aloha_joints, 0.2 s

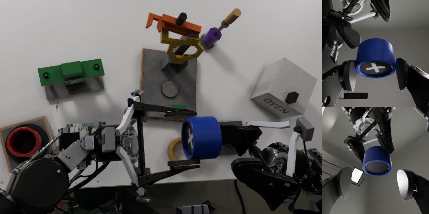R joints -9 46 -36 124 78 35 -4, 158 -6 307, 31 92 25, -68 2 74, 79. L joints -10 -52 49 108 -25 -41 -56, 170 57 321, 6 -84 54, 100 5 -4, 62. Camera 145 200 707, 17 -25 -95, -2 -97 25
[-0.167, -0.908, 0.862, 1.885, -0.435, -0.723, -0.976, 0.74, -0.156, 0.804, -0.632, 2.160, 1.362, 0.609, -0.071, 0.94]

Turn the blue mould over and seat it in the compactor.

[-0.167, -0.907, 0.862, 1.885, -0.435, -0.724, -0.977, 0.54, -0.063, 0.718, -0.690, 2.187, 1.400, 0.493, -0.134, 0.95]
